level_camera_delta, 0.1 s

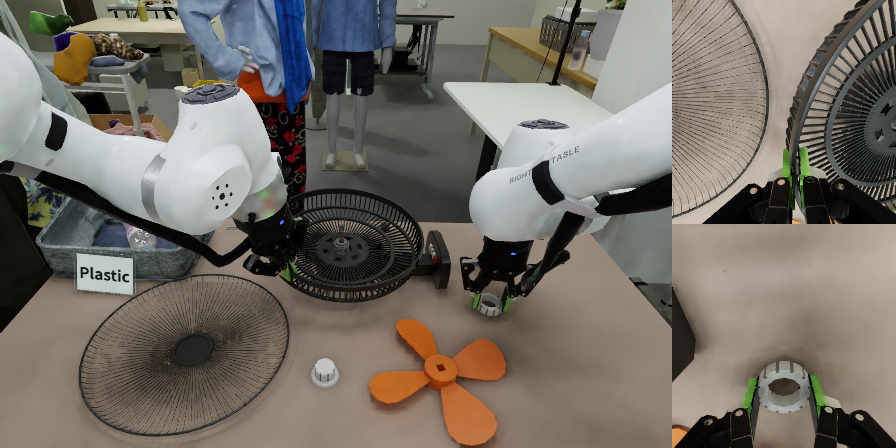R 298 549 559, 0 100 0, 99 0 -16, 48. L -75 469 549, 18 96 21, 63 -28 73, 8. Camera 570, 1 56 83, 100 -2 0

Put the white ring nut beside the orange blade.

R502505499500504500465 L500500500500500500492
